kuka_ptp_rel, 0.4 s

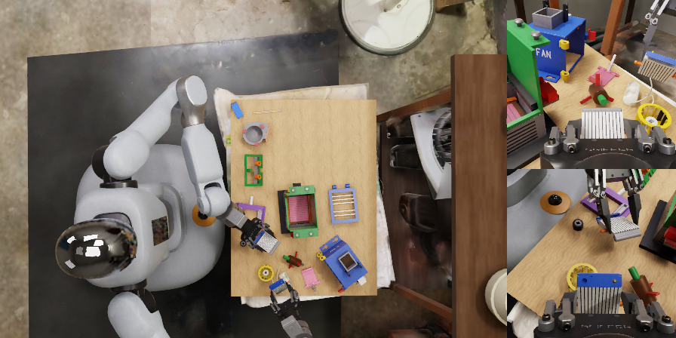R joints 45 31 -106 82 42 25 -67, 430 -269 119, -17 54 -83, 91 42 9, 54. L joints 21 -54 53 -120 -74 22 -43, 416 -123 87, 57 -61 -56, -68 -73 10, 54. Camera 343 132 1992, 2 1 -100, 99 -12 2

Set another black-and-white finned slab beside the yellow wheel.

R: PTP_REL {A1 0.07, A2 0.00, A3 -0.11, A4 0.03, A5 0.08, A6 -0.04, A7 0.07}
R: GRIP(12.6)
L: PTP_REL {A1 0.58, A2 -13.91, A3 -4.37, A4 3.65, A5 -17.08, A6 3.40, A7 -27.05}
L: GRIP(12.8)
